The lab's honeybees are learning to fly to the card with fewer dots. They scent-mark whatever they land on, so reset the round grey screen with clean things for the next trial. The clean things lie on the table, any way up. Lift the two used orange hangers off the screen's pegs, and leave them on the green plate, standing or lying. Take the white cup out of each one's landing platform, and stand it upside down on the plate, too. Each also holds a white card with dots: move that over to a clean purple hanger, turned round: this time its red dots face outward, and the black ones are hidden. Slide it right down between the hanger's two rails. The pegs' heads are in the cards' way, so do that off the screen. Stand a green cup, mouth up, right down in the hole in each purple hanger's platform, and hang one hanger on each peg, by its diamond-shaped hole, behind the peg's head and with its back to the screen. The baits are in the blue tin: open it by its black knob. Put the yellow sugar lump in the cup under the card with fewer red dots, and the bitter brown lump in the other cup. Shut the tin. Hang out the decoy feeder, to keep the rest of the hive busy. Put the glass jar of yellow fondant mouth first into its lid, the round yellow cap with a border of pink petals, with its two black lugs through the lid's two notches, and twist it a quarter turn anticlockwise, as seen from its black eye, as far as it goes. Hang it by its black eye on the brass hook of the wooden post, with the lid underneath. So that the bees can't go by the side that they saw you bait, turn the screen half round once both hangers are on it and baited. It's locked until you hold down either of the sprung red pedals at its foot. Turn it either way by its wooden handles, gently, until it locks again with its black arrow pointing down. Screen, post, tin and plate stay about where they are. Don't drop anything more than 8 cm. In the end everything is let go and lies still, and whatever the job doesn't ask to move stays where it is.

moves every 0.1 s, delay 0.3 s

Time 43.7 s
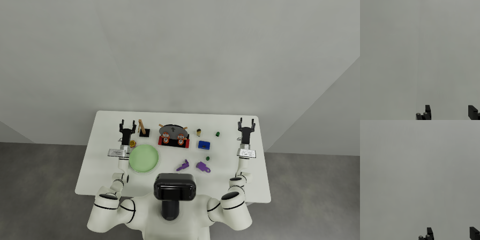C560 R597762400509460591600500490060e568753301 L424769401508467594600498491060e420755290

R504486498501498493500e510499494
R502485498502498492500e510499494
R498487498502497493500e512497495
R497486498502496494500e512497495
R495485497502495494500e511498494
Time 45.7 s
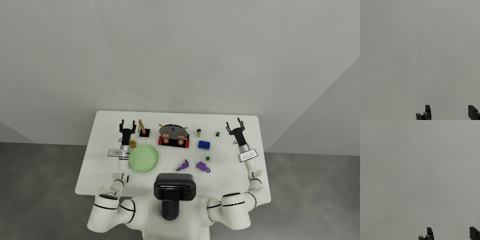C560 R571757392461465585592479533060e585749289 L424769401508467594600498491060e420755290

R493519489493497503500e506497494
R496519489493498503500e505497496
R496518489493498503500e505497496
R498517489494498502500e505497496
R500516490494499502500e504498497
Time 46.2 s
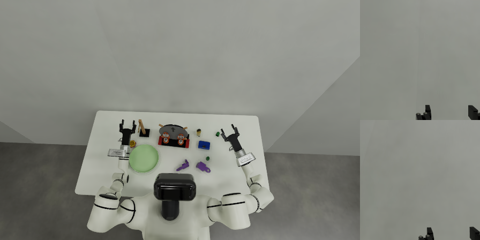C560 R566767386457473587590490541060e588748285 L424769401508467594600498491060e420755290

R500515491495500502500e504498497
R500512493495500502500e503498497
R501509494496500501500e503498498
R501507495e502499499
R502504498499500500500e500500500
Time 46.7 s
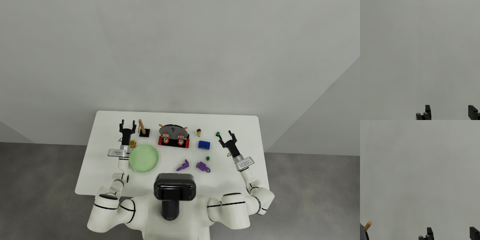C560 R564776382456481588590498544060e590747284 L424769401508467594600498491060e420755290

Re500500500
hold
hold
hold
hold
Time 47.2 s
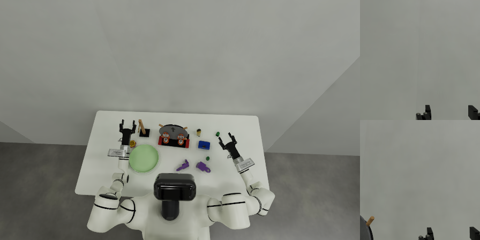C560 R564778380456483588590500544060e592746282 L424769401508467594600498491060e420755290

R493502503494501500474
R486505505488503499474
R488507503486504498483
R491509502486505497500
R488508502486505497500
R487508502486504498500
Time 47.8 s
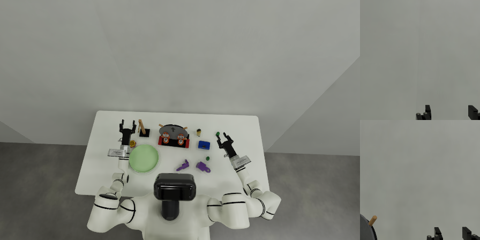C560 R559779382459494591591504542034e596742277 L424769401508467594600498491060e420755290

R485508501486504498500
R483509500487504498500
R480510497487504500500
R479510497486505500500
R475509496486505500500
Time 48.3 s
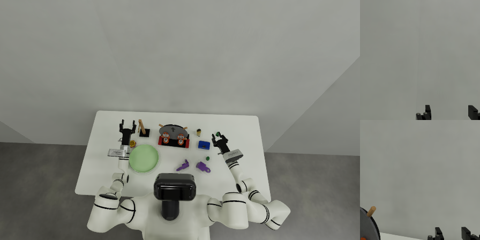C560 R551781384466517593594507533034e593742267 L424769401508467594600498491060e420755290

R470511494486505502500
R470511496487505501500
R471507498488505499500
R472506498489505498500
R472504498491506498500e493504517
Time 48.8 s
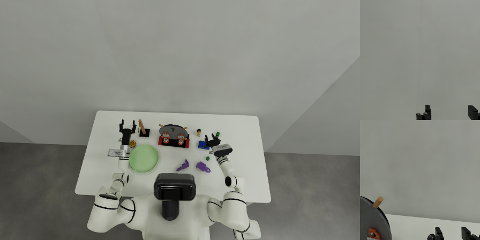C560 R541786384475539589597510523034e567757258 L424769401508467594600498491060e420755290

R475505498492505495500
R478505499492504494500
R466508496490506494500e504502547
R455511493489508493500
R453511493492509491500
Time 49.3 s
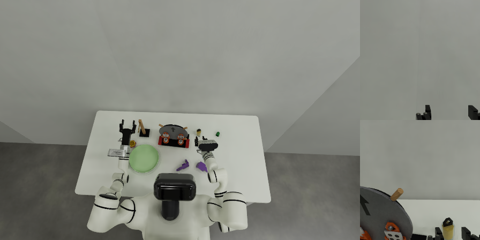C560 R528791382486556581599511510034e554761271 L424769401508467594600498491060e420755290

R452511492495509493500e479480580
R459509493498506494500
R471508496501505494500
R481510494501504497500e481481532
R489507496501501498500
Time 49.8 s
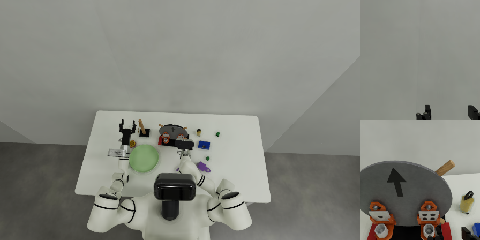C560 R505799377505569573600503491034e550757298 L424769401508467594600498491060e420755290

R499503499
Re498496506
Re499496505
R502500501
R502500501
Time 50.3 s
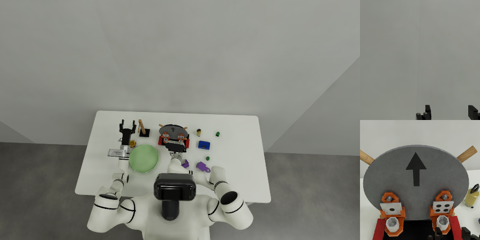C560 R499802375509568573599501487034e544751309 L424769401508467594600498491060e420755290

R502500501
hold
hold
hold
hold
R501504505
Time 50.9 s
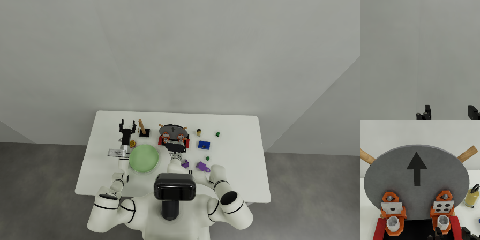C560 R500802376509568573599500487034e544750311 L424769401508467594600498491060e420755290

R501508510
R502511517
R502513521e501486518
R502512519e501484520
R502507517
R500505510
R500504505
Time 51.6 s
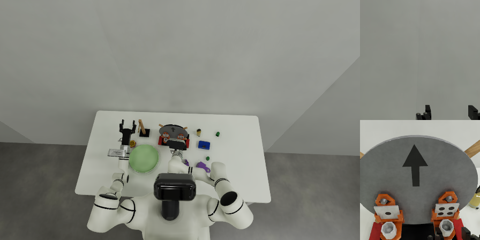C560 R501808383510568572599501486034e544748314 L424769401508467594600498491060e420755290

R499501503e499492508
Re499493508
R500498502
hold
hold
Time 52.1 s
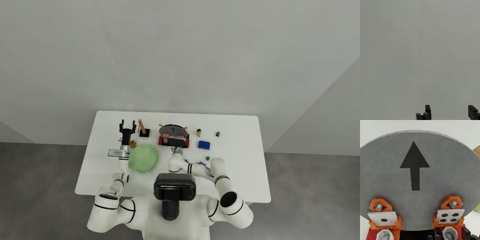C560 R501810386509568573599501487034e544745317 L424769401508467594600498491060e420755290

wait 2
R500500500499500500466 L500500500500500500473
R500500500499500500466 L500500500500500500473
R499500500500500500478 L500500500500500500482
R499500500500500500479
R499500500500500500479
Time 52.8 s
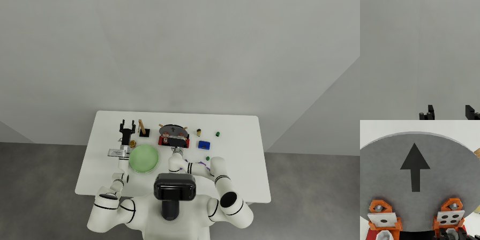C560 R502810386510568572599500487021e544744318 L424769401508467594600498491037e420755289

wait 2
R500496500 L507502489498501493500
R500492500 L513504478496501487500
R500485500 L521510463491503479500
R501480501e503486514 L526512454489504473500
R499478496495501508490e517483517 L529513449486505470500
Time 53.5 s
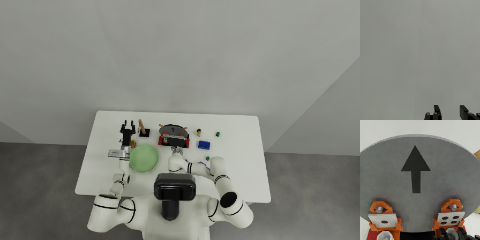C560 R501808386510568572599500487021e545743319 L427769397506468595599489490033e420756280

R498477492491501516490 L529513451485507470500e497487438
R500482484488503523490 L529512451483508470500e489480445
R500488475485504526490 L529514451481508469500
R499493470484504527490 L530512452480508469500
R498495469484505527490 L530513453479508470500
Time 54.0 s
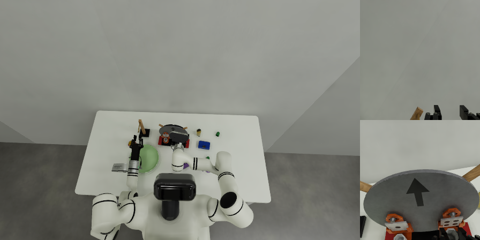C560 R498798381494577564597520484021e554740321 L442774373507490599578439488033e420753250

R498498468484505527490 L530513455478508470500
R496498467484504527490 L531513457477508470500
R497499467483505527490 L532512459477506471500
R496498467483505528490 L532512461476505471500
R496498466484505528490 L534513464475504470500
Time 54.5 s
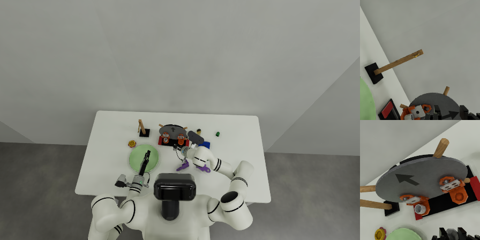C560 R494794365457579543575558468021e575744309 L458779350525519595532406511033e415741231

R496498467483506528490 L536513467475503471500
R498498473485506523490 L531513481479501475500
R499498479488506519490e515497471 L526511495482499479500
R499499484491504513490e510497481 L516506505488499486500e543514500
R502500491494503508490 L508503509493499492500
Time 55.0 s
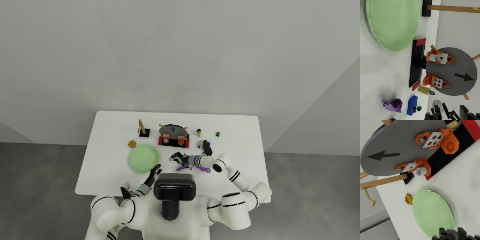C560 R490792349425559529538575446021e587747289 L475786333546540579487415551033e417734224

R501499496497501505490 L502501507497499496500
L501500503
hold
hold
hold
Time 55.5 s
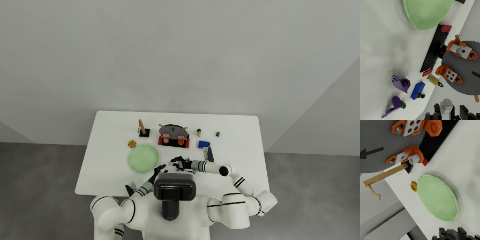C560 R489791344418550527526575438021e590747282 L480788335551543574475425561033e430738224

L505503507500501499500
L509505514500502499500
L511506518501503499500
L511506519501503498500e488519523
L509504514501503498500e483514519
L506502508502503500500
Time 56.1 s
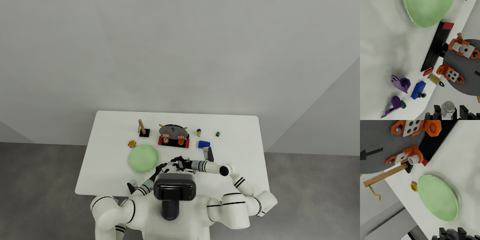C560 R489792344418550527525574438021e590747282 L483790339553543573476425562033e430742228

L502502503
hold
hold
hold
hold
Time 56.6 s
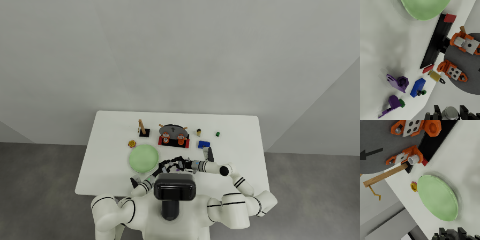C560 R489792344418550527525574438021e590747281 L485791343556541572476425562033e427747233

L499500500500499500466
L500500500500499500466
L500500500500500500479
L500500500500500500479
L500500500500500500479
hold
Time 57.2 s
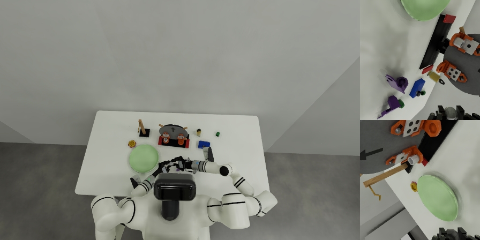C560 R489792344418550527525574438021e590747282 L485791343556541572475425562021e427746233

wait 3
R500500500500500499514 L500500500500500500505
R500500500500500499512
R501499500501500500511
R502497498
R514491495 Le488500503
R524485493 Le486500504
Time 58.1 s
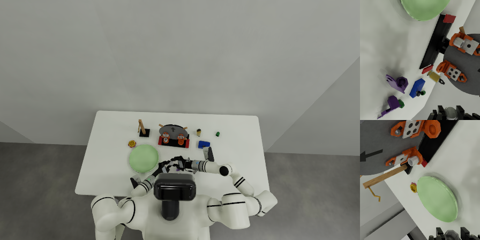C560 R489792344418551527526575439032e592746281 L485791343556541572475425562022e427747233

R523485500504498491500 L492503502502505510500
R516486507508495482500 L483505505503508517500
R503492523515492476500 L472508510506512527500e481508519
R494502531516492473500 L467512511507516534500e471509526
R485505533517491473500 L464514513509518538500
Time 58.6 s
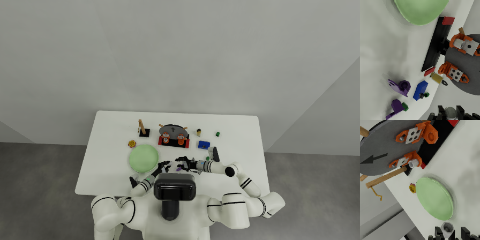C560 R497785343423558527535573441033e594741286 L482793344555546570489422561022e423748236

R481505531516490474500 L465515513509518537500
R481507530515491474500e446485563 L465516513508517537500
R480508530515491473500 L465517514509517537500
R480508530515491473500 L468519514509517536500e481501522
R478509528515491474500 L470523512509517536500e484500519
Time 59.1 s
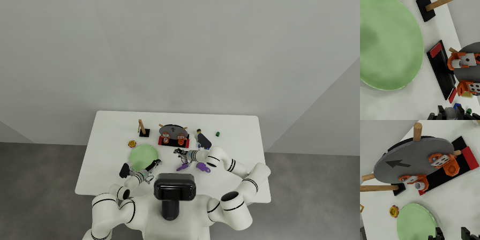C560 R494790359454582536574557465033e580735314 L464802348538568563556429543022e415751247

R479511526515491475500 L473525512510518537500
R479512524514491475500 L477527511510518537500
R481510520512493478500 L488524509509515530500
R482509514510494482500 L497520507507512523500
R488507509507496488500 L501516505505507511500
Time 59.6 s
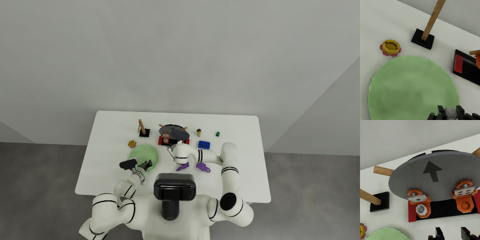C560 R488797375491585552597519487033e550727330 L448816353509574567598480509022e412753254

R491505504504497493500 L504512504503503502500e496501507
R495502502502498497500e489492500 L503508503e491500509
R496500500e494490503 L504504505
R498497502 L503502505
R499498502 L504501505
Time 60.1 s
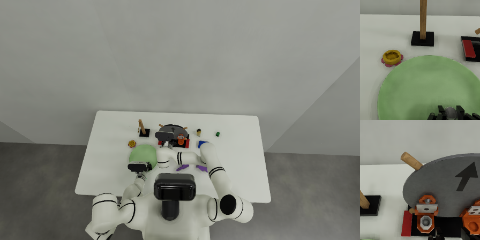C560 R484801379504580560600499494033e532725330 L446825354501572570600500499022e416754254

L504499504
L504499503e493499507
L503499502e493499507
L503499502
L502499502
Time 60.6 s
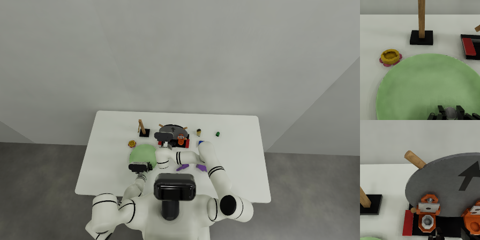C560 R484801379504580560600499494033e531723330 L446827354501571570600500499022e415754255

L502499502
L502499502
L502499501
hold
hold
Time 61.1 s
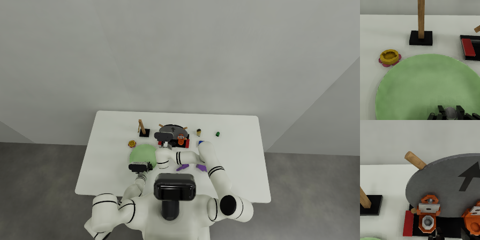C560 R484801380504579561600499494033e531723330 L447827355502571571600500498022e414754256

hold
hold
R496504504500500500495 L500499501500500500514
R492508509500500500495 L500499501500500500509
R486513513 L500498499500499500505
R481517516 L500497498
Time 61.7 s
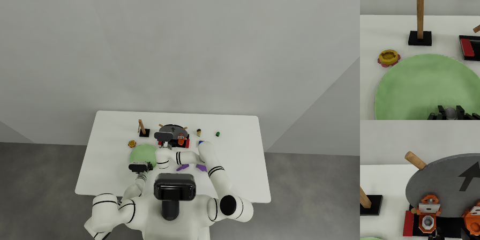C560 R483801381504579561600499494032e530724329 L447826355502570571600499497024e413754257

R484516512 L500490489e491495496
R488514507e484497493 L500482482e487492489
R493510504e490495497 L497489487
R496505502 L497498495
R499503500 L498500499
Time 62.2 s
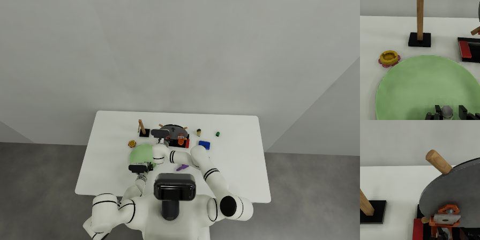C560 R477808388504579561600499494028e522725326 L448822351502570571600499498030e412753256

hold
hold
hold
hold
hold
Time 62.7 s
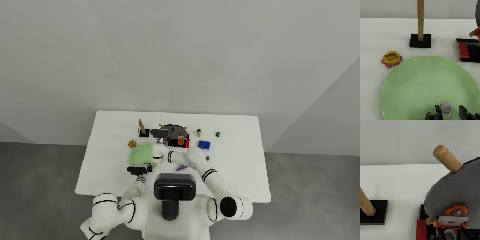C560 R477809389504579561600499494028e520724325 L447821350502570571600499498030e410752254

hold
R500500500500499500472
R500500500500499500472
R500500500500500500479
R500500500500500500479
R500500500500500500479
R500496500 L506496499498496492500
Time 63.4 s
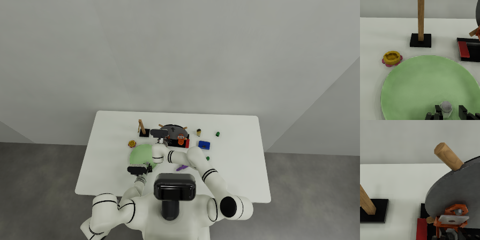C560 R477810389504579561600499495021e520724325 L447821350502570571600499498030e410752254

R500492500 L511491498496492484500
R500484501 L518484496495486474500
R500479501 L522480495493483468500
R502479498496503509490 L523479494492482466500
R504481494492505517490e544482525 L522478494492482466500
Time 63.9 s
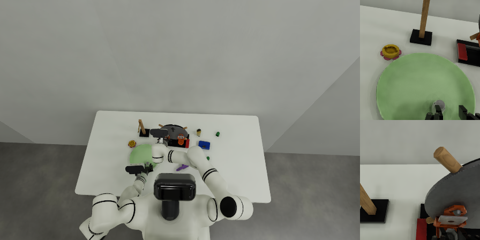C560 R476807388504580561600499495021e523722327 L451818349509573568597478511030e409751253

R515487490489507522490e562489524 L523478494492482465500
R517491484487508525490 L522478494493481465500
R519498480486509526490 L522479494493481465500
R519501480487509526490 L523479495492481465500
R519504478486509526490 L524480498493482466500
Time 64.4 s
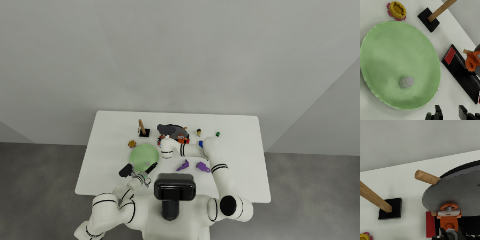C560 R477799381481585548595529487021e543719332 L463807345533570563557432545030e408749249

R518504478486509526490 L525481499493482465500
R517505477486508526490 L523488502494484470500
R517506476486508526490 L519494506495487476500e514503495
R517506476485510527490 L513498507497491483500
R516506475484510527490 L508500507498494489500
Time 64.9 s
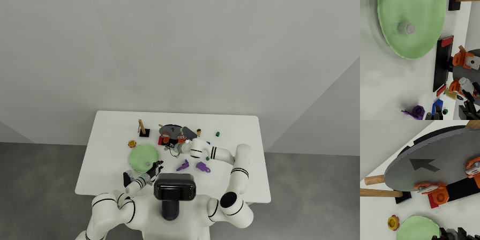C560 R482800368446577533569563465021e574727324 L475798344550554568494424564030e410746241

R515505482487509522490 L504501504499497495500
R514501490489510519490 L503499502
R510502490489508515490 L502499501
R504504485490505510490 L502499501
R499500492496502505490
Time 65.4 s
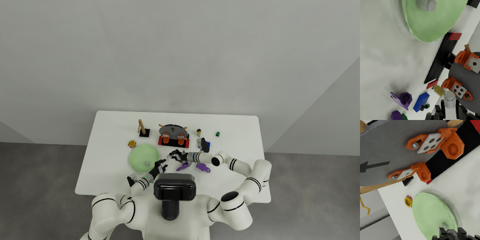C560 R488801358422555528535577447021e590733308 L479798346552548571475429566030e414747241

R500501498
hold
hold
hold
hold
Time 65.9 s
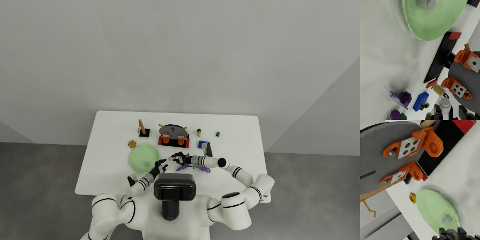C560 R489802354418550527526575439021e591741297 L479798346552547571475429566030e414748242

L504504506
L509508513500501499500
L511509517
L512508518500501498500
L509505513
L506502509
L502501504
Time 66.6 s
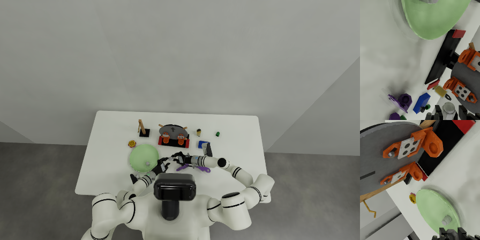C560 R489802354418550527526575439021e591741297 L483802351553547570475430567030e416751246

L501499502
hold
hold
hold
hold
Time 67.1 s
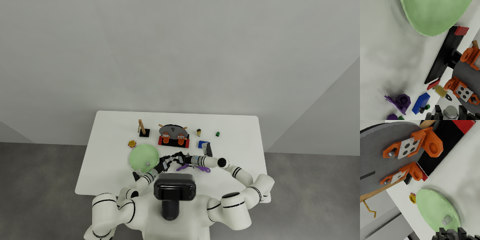C560 R489802354418550527526575439021e591741297 L485802353554547570474430567030e417753249

L500500501500500500470
L500500500500500500470
L500500500500500500479
L500500500500500500479
L500500500500500500479
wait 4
R500500500500500500536 L500500500500500500505
R500499500500500500536
R501499499500500500530
R503498498500500500510
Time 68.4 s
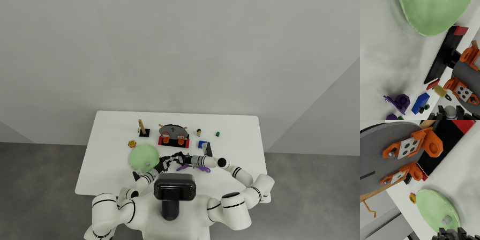C560 R489802355418550527526575439026e591741297 L485802354554547570474430567021e417753249

R515492495
R525486493
R533491493510494493500 L490500504502504509500e492499506
R534497492520488488500 L480500507505508518500e487500511
R539504492527485484500 L466501513508513530500
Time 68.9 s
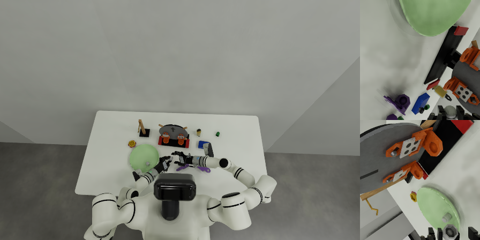C560 R493798353417549527525575439055e595739294 L485802353554547570474430567021e416753251

R543510491530483483500 L459505515509515537500
R545514490531482483500 L455504518511516539500
R544515490531482484500 L456506517510516539500
R534514490524486488500 L464506514508512531500
R524512492516490493500 L474504511506509523500
